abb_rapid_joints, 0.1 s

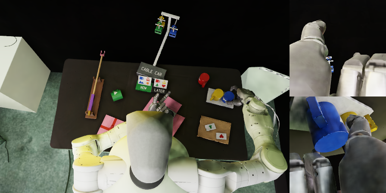R joints 36 -67 39 67 -98 4 7, 471 -488 66, 17 34 -92, -90 43 0, 73, tips -41 -54 204, -39 -138 204, -16 -76 100, 4 -80 92, 22 -87 79. L joints 33 -24 16 89 24 15 20, 417 -74 209, 51 -32 80, 37 -76 -54, 74, tips -45 64 199, -44 151 197, -12 79 98, 5 80 91, 25 86 80. Camera 5 4 1310, 34 2 -94, 4 -100 -1
T_ROB_R: MoveAbsJ [36.4,-67.4,38.8,66.6,-97.6,3.8,7.4], vmax, fine, tool0;
T_ROB_R: g_MoveTo 73.1;
T_ROB_R: Set_thumb [-41.3,-54.4,204.1];
T_ROB_R: Set_index [-39.3,-138.2,203.5];
T_ROB_R: Set_middle [-15.5,-75.7,99.5];
T_ROB_R: Set_ring [3.7,-80.3,92.4];
T_ROB_R: Set_little [22.0,-87.3,79.1];
T_ROB_L: MoveAbsJ [33.3,-24.2,15.6,88.6,23.9,15.5,20.1], vmax, fine, tool0;
T_ROB_L: g_MoveTo 73.7;
T_ROB_L: Set_thumb [-44.5,64.4,198.8];
T_ROB_L: Set_index [-43.7,151.1,197.5];
T_ROB_L: Set_middle [-12.3,79.2,97.6];
T_ROB_L: Set_ring [5.3,80.2,91.2];
T_ROB_L: Set_little [24.5,85.6,80.3];

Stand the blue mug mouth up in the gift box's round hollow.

T_ROB_R: MoveAbsJ [36.3,-66.8,38.7,66.3,-97.9,3.5,7.2], vmax, fine, tool0;
T_ROB_R: g_MoveTo 76.1;
T_ROB_R: Set_thumb [-41.2,-54.6,204.1];
T_ROB_R: Set_index [-39.2,-138.0,203.6];
T_ROB_R: Set_middle [-15.5,-75.6,99.6];
T_ROB_L: MoveAbsJ [33.2,-24.2,15.9,88.6,23.9,15.5,20.1], vmax, fine, tool0;
T_ROB_L: g_MoveTo 76.1;
T_ROB_L: Set_thumb [-44.1,65.3,198.8];
T_ROB_L: Set_index [-43.6,150.9,197.5];
